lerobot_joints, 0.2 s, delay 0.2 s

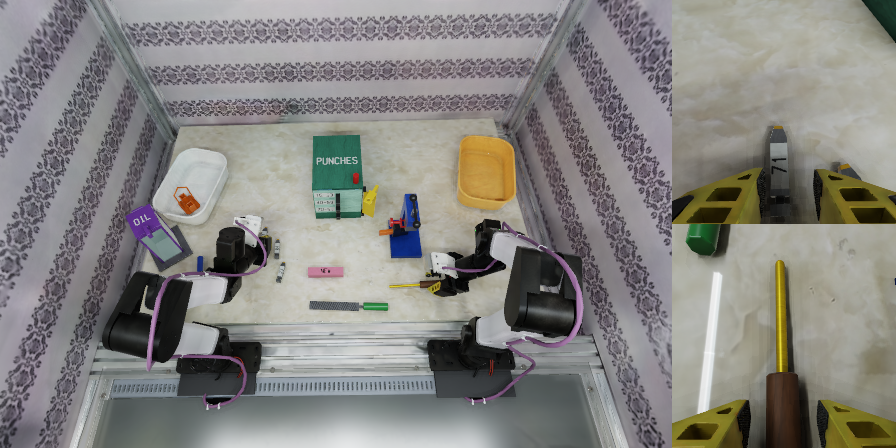R joints -10 85 34 -49 -41 -105, 181 -231 31, -1 66 -75, 100 1 0, 35. L joints -14 79 13 31 2 -1, 312 227 42, 79 -22 -57, -25 -97 2, 26. Camera -162 3 957, 49 1 -87, -1 -100 -2
{"right_j1.pos": -10.5, "right_j2.pos": 85.5, "right_j3.pos": 33.9, "right_j4.pos": -48.7, "right_j5.pos": -40.9, "right_j6.pos": -105.2, "right_grip.pos": 37, "left_j1.pos": -14.0, "left_j2.pos": 79.2, "left_j3.pos": 13.1, "left_j4.pos": 31.0, "left_j5.pos": 2.1, "left_j6.pos": -0.7, "left_grip.pos": 28}

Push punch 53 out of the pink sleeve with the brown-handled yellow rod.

{"right_j1.pos": -9.5, "right_j2.pos": 89.1, "right_j3.pos": 31.6, "right_j4.pos": -42.8, "right_j5.pos": -41.3, "right_j6.pos": -105.2, "right_grip.pos": 38, "left_j1.pos": -10.6, "left_j2.pos": 67.4, "left_j3.pos": 20.0, "left_j4.pos": 0.2, "left_j5.pos": 28.4, "left_j6.pos": 27.2, "left_grip.pos": 38}
